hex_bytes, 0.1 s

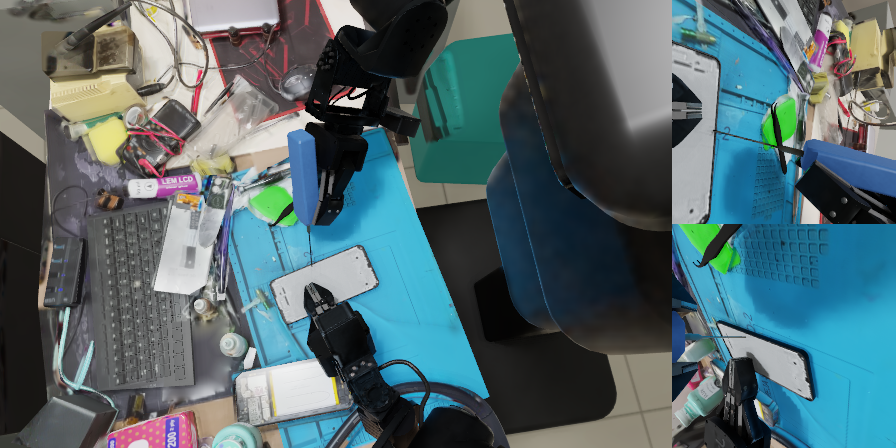R -31 755 231, -28 61 -74, 54 -54 -64, 39. L -32 814 115, -42 51 75, 88 2 48, 1. Camera 840, 0 96 27, 100 0 0

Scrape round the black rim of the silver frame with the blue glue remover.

8068017FB800800800FFF804803805800800800FBE
